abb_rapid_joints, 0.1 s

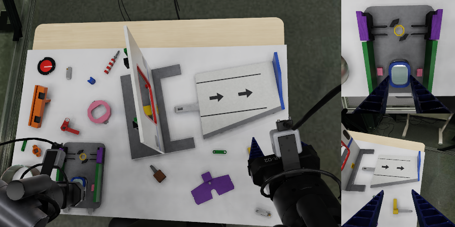R joints 48 -55 -4 -138 -32 24 -78, 245 -319 201, 72 19 -67, 26 -97 0, 56. L joints 23 21 -35 -126 -5 81 56, 121 163 38, 17 1 -99, 0 -100 -1, 41. Camera 155 -203 856, 21 13 -97, 3 -99 -13
T_ROB_R: MoveAbsJ [48.1,-54.8,-4.3,-137.9,-31.9,24.1,-78.0], vmax, fine, tool0;
T_ROB_R: g_MoveTo 56.1;
T_ROB_L: MoveAbsJ [22.7,20.6,-34.8,-125.7,-5.3,81.5,56.4], vmax, fine, tool0;
T_ROB_L: g_MoveTo 41.0;

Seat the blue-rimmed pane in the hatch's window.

T_ROB_R: g_MoveTo 56.5;
T_ROB_L: MoveAbsJ [22.4,20.9,-34.9,-125.1,-5.1,80.9,56.3], vmax, fine, tool0;
T_ROB_L: g_MoveTo 0.0;
